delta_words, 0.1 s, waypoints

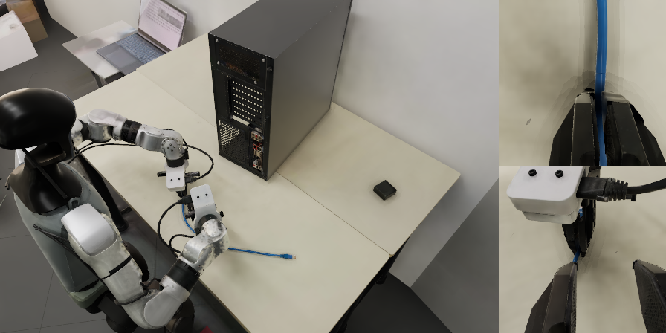R -139 795 571, -36 35 87, 93 4 37, 31. L -200 884 658, 9 95 -31, -99 4 -14, 4. Camera 905, 0 75 66, 100 0 0

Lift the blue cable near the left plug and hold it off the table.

R down 1 tipaway 0 close 1 L right 4 up 18 tipaway 2 cw 6 tipright 8 close 4
